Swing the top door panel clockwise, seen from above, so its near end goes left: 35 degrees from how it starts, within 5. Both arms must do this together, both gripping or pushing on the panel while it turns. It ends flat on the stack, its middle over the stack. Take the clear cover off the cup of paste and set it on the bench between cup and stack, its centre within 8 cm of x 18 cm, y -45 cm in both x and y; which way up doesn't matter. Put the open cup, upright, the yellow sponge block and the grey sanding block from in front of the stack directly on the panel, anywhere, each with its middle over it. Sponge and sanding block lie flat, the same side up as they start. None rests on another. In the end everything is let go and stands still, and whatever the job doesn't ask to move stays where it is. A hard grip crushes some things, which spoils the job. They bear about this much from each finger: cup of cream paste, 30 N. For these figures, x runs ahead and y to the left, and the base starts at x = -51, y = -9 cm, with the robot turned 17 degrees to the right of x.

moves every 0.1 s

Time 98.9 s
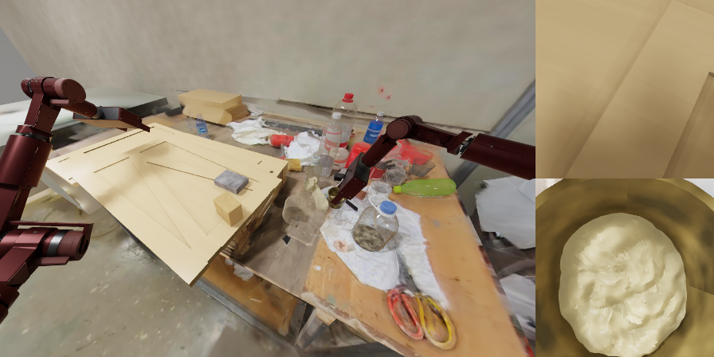C540 R568622367476596514550500587069e647541289 L365580425505567574600501493091e369585296 E500540

R500476500
R500473500
R500474501
R500485501
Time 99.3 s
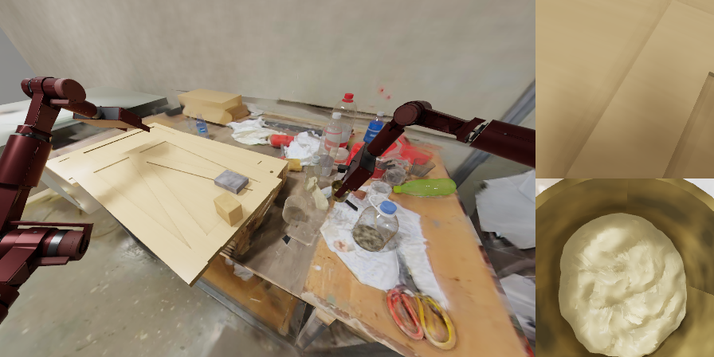C540 R569613367476596514550499586069e646537288 L365580425505567574600501493091e369585296 E500540

R499496500
hold
hold
R496487503
R492475505
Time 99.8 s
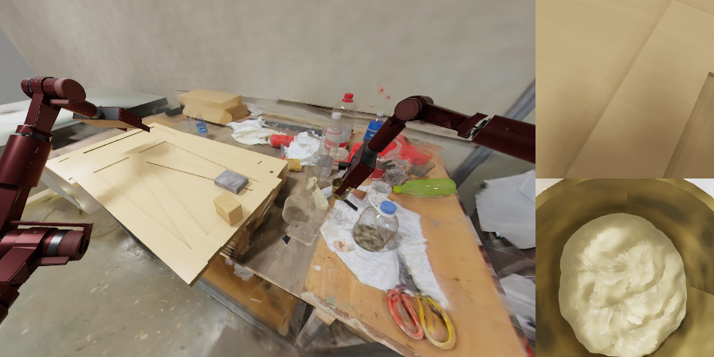C540 R568609368477596514550500586069e645535289 L365580425505567574600501493091e369585296 E500540

R483463505
R476456504500499500500
R469456503500498500500
R464459501500497500500
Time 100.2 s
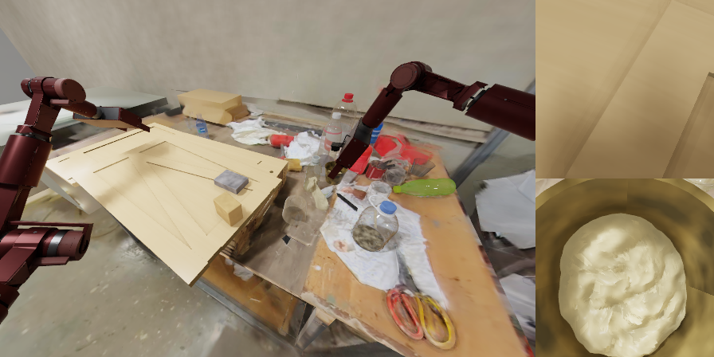C540 R559593370476596514549500587069e637529292 L365580424505567574600501493091e369585296 E500540

R459464498500497500500
R455468496500497500500
R452473495500497500500
R451477493500497500500
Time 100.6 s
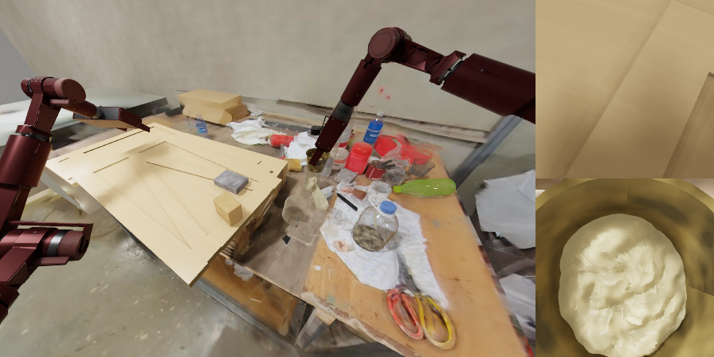C540 R538578368476596512545500589069e619522296 L365580424505567574600501493091e369585296 E500540

R448484492500496500500
R446488491500496500500
R447496490
R446502489500497500500
